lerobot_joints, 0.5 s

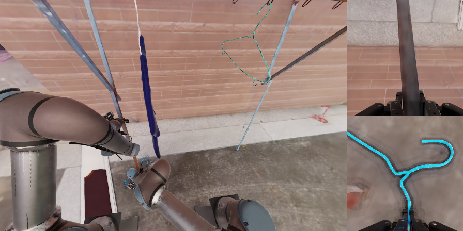R joints 139 19 49 -158 -91 -64, 328 267 17, 0 0 -100, -92 -40 0, 4. L joints 72 -47 125 -214 -74 -12, 663 315 614, 76 6 -65, -6 100 2, 28. Camera 67 6 1356, 63 -12 -77, -12 -99 5
{"right_j1.pos": 138.7, "right_j2.pos": 19.0, "right_j3.pos": 49.3, "right_j4.pos": -157.8, "right_j5.pos": -90.6, "right_j6.pos": -64.3, "right_grip.pos": 4, "left_j1.pos": 72.4, "left_j2.pos": -46.9, "left_j3.pos": 124.5, "left_j4.pos": -214.2, "left_j5.pos": -73.6, "left_j6.pos": -12.4, "left_grip.pos": 32}

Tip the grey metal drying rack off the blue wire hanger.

{"right_j1.pos": 138.7, "right_j2.pos": 19.0, "right_j3.pos": 49.3, "right_j4.pos": -157.8, "right_j5.pos": -90.6, "right_j6.pos": -64.3, "right_grip.pos": 0, "left_j1.pos": 71.8, "left_j2.pos": -48.4, "left_j3.pos": 124.7, "left_j4.pos": -213.8, "left_j5.pos": -73.5, "left_j6.pos": -12.4, "left_grip.pos": 0}
